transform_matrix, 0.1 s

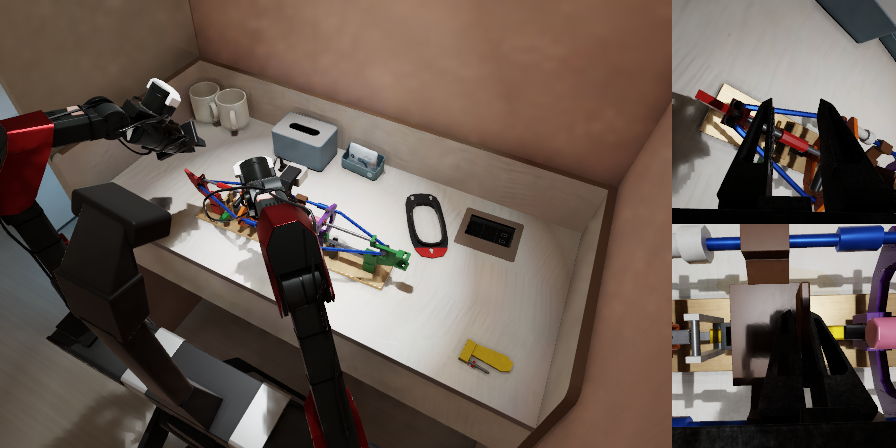R 366 12 99, 64 8 -76, 10 -99 -1, 5. L 349 264 200, 70 4 -71, 49 -75 44, 24. Camera -192 -428 854, 57 35 -74, 52 -85 0
right matrix: 0.760 0.100 0.642 0.366 0.067 -0.995 0.076 0.012 0.646 -0.015 -0.763 0.099; gripper: 0.005
left matrix: 0.513 0.491 0.704 0.349 0.661 -0.749 0.040 0.264 0.547 0.445 -0.709 0.200; gripper: 0.024

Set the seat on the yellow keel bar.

right matrix: 0.760 0.100 0.642 0.366 0.067 -0.995 0.076 0.012 0.646 -0.015 -0.763 0.098; gripper: 0.016
left matrix: 0.484 0.534 0.693 0.353 0.734 -0.679 0.011 0.263 0.476 0.503 -0.721 0.208
